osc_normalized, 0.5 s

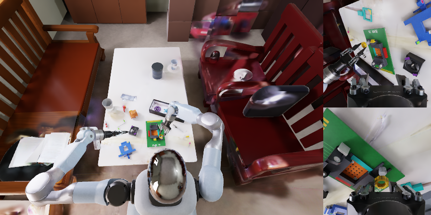R 459 -7 72, -39 33 -86, -65 -76 0, 31. L 432 268 210, 36 -72 -60, 21 69 -69, 62. Camera -90 32 1383, 53 -3 -85, -3 -100 2

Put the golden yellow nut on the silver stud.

[0.001, -0.003, -0.014, 0.000, 0.001, 0.002, 1.00, 0.000, 0.000, 0.000, 0.000, 0.000, 0.000, -0.21]
